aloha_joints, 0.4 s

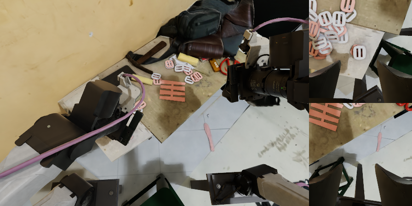R joints 11 64 64 -51 1 0, 268 -219 200, 62 10 -78, 18 -98 1, 61. L joints -35 56 46 -44 0 0, 194 132 132, 48 -34 -81, -58 -81 0, 69. Camera 25 56 619, 44 -5 -89, -5 -100 3
[-0.609, 0.969, 0.807, -0.776, 0.008, 0.006, 0.79, 0.198, 1.111, 1.116, -0.898, 0.020, 0.005, 0.70]

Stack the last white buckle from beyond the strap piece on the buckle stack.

[-0.610, 0.962, 0.836, -0.785, 0.005, 0.006, 0.79, 0.198, 1.111, 1.116, -0.898, 0.020, 0.005, 0.70]
